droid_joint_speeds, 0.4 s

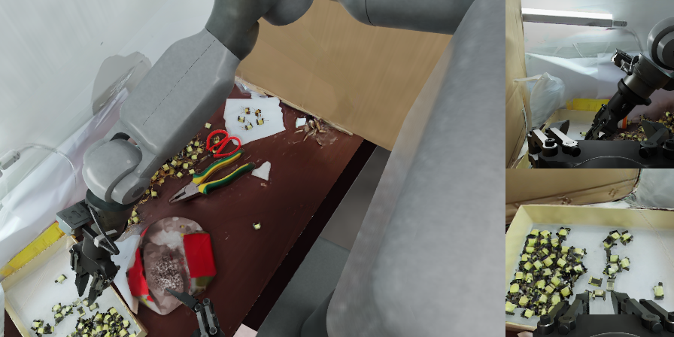R joints 6 80 -79 68 68 -24 -12, 466 213 30, 8 59 -80, 98 -19 -4, 28. L joints 124 -69 -30 -135 -7 -1 -8, 292 191 218, 94 -15 -31, -16 -99 -2, 89. Camera 122 195 842, 21 -40 -89, -89 -46 0

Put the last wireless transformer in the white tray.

[0.11, -0.11, 0.03, 0.21, 0.05, -0.09, 0.03, 0.68, 0.00, 0.00, 0.00, 0.00, 0.00, 0.00, 0.00, 0.00]
